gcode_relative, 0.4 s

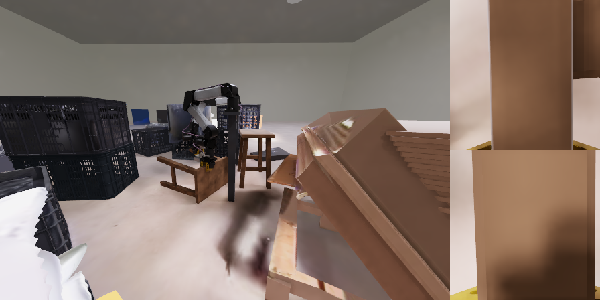R 298 -18 191, -25 17 -95, 54 84 1, 32. L 166 298 194, 19 32 -93, 88 -48 1, 25. Camera -48 1111 545, 11 -96 -26, -99 -11 0

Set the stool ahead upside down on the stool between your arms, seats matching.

T1 G91 G1 X6.3 Y-1.8 Z58.5 A1.5 B-1.1 C-6.4 S0.0
T2 G91 G1 X19.4 Y1.4 Z58.5 A0.6 B2.0 C-7.9 S0.0
